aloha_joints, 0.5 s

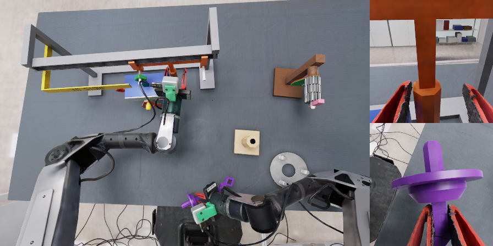R joints -10 144 -28 -60 -70 -3, 137 -15 76, -2 66 -75, 94 27 21, 13. L joints -8 159 -68 122 84 -88, 548 52 196, 99 -13 -6, -13 -99 -3, 50. Camera 304 -8 717, 15 7 -99, -2 -100 -7
[-0.133, 2.772, -1.191, 2.127, 1.458, -1.537, 0.51, -0.166, 2.505, -0.490, -1.056, -1.218, -0.053, 0.13]

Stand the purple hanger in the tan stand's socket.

[-0.133, 2.772, -1.191, 2.127, 1.458, -1.537, 0.51, -0.107, 2.374, -0.405, -1.244, -1.290, -0.376, 0.00]
